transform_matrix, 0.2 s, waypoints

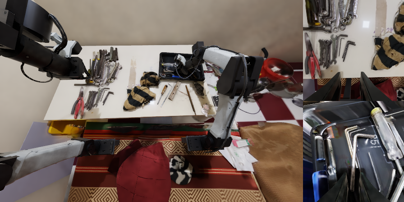R 513 -209 35, 19 61 -77, 95 -31 -1, 19. L 296 277 264, 33 0 -94, -1 -100 0, 30. Camera 55 4 562, 37 -3 -93, -3 -100 1
right matrix: 0.246 0.950 0.191 0.513 0.730 -0.311 0.608 -0.209 0.638 -0.010 -0.770 0.035; gripper: 0.019
left matrix: 0.944 -0.006 0.331 0.296 -0.006 -1.000 -0.001 0.277 0.331 -0.001 -0.944 0.264; gripper: 0.030

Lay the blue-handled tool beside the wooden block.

right matrix: 0.216 0.952 0.218 0.520 0.752 -0.304 0.585 -0.210 0.623 0.038 -0.781 0.076; gripper: 0.020
left matrix: 0.944 -0.005 0.331 0.296 -0.005 -1.000 0.000 0.277 0.331 -0.001 -0.944 0.264
